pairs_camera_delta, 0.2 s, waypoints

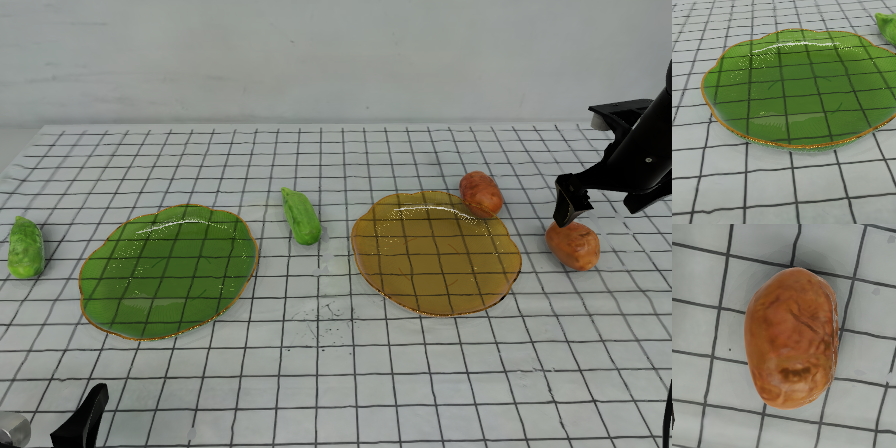R 357 -20 570, 0 57 82, 98 -17 12, 102. L -266 153 370, 5 -42 90, 100 9 -1, 102. Camera 503, 0 -71 -71

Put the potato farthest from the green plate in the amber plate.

R: position x=+1 y=+12 z=+17 rotation rx=-1.9 ry=+0.5 rz=+1.2
